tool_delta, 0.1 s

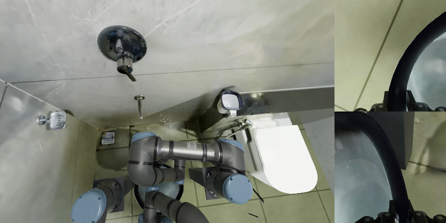R -67 1200 -50, -43 83 -36, -47 13 87, 18. L 50 1200 -349, 4 100 -7, -51 8 86, 27. Camera 1489, 4 94 33, 100 -5 0

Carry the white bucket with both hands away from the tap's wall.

R500499500500500500487 L500500500500500500478
